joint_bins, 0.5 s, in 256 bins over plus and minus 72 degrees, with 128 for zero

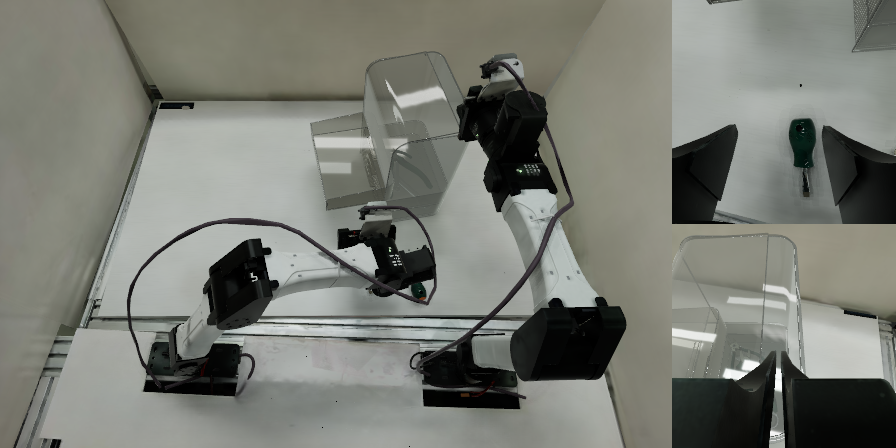R joints 3 79 73 -4 -9 -2, 449 -254 344, 96 21 -17, 21 -98 1, 4. L joints -73 124 101 -65 -55 -79, 240 -56 107, 79 23 -57, 19 -97 -13, 74. Camera -130 -24 913, 47 2 -88, 3 -100 -1

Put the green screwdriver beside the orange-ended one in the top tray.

128 128 128 128 128 128 10 128 130 125 132 131 129 213
